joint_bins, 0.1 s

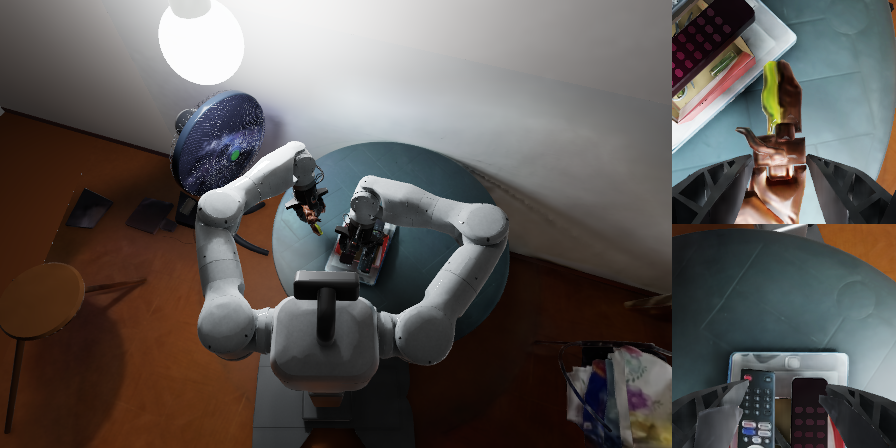R joints 11 -52 -22 -105 19 -14 75, 322 -83 178, -26 8 -96, 30 95 0, 54. L joints -2 -72 20 -58 -20 -27 -80, 470 71 141, -23 -12 -97, -47 88 0, 37. Camera -191 -12 1305, 48 0 -88, 3 -100 2

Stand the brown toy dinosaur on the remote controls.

128 128 128 128 128 128 128 173 128 128 128 128 128 128 128 0
